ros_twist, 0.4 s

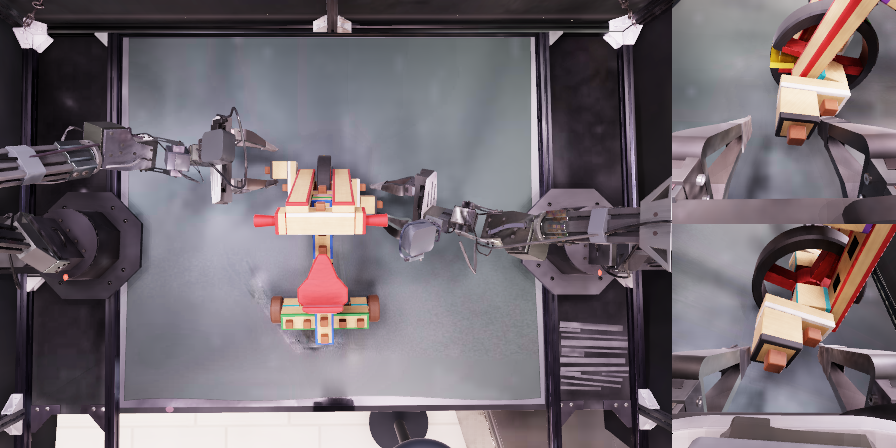R 77 -82 56, 25 86 -44, 85 3 52, 53. L 144 110 62, -1 -87 -50, -100 -2 4, 54. Camera 0 -1 846, 4 -1 -100, -1 -100 1

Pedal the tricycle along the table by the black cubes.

right_twist: {linear: {x: 0.023, y: -0.001, z: 0.012}, angular: {x: 0.00, y: 0.00, z: 0.00}}
right_gripper: {position: 0.054}
left_twist: {linear: {x: 0.021, y: 0.000, z: -0.013}, angular: {x: 0.00, y: 0.00, z: 0.00}}
left_gripper: {position: 0.053}
